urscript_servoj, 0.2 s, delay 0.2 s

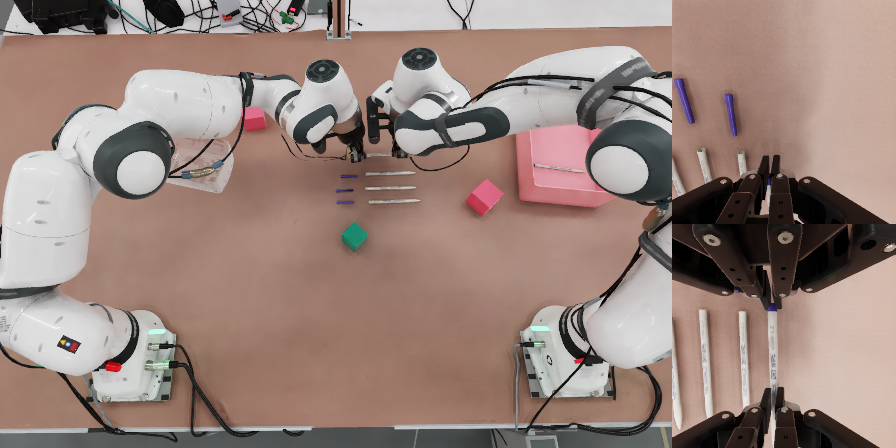R joints 22 32 16 -109 -12 139 -46, 500 -146 57, 0 1 -100, 100 3 0, 9. L joints -25 51 -27 -87 15 145 -144, 498 -48 46, 0 -27 -96, 100 2 0, 7. Camera -93 21 1040, 36 0 -93, -1 -100 -1
servoj([0.3787, 0.5628, 0.2773, -1.8998, -0.2040, 2.4216, -0.8098]) # right
rq_move(229) # right
servoj([-0.4418, 0.8888, -0.4757, -1.5269, 0.2656, 2.5259, -2.5076]) # left
rq_move(234) # left

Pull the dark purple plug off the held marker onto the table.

servoj([0.3772, 0.5649, 0.2791, -1.8974, -0.2045, 2.4203, -0.8104]) # right
rq_move(255) # right
servoj([-0.3879, 0.8441, -0.4976, -1.6098, 0.2673, 2.5522, -2.4849]) # left
rq_move(255) # left
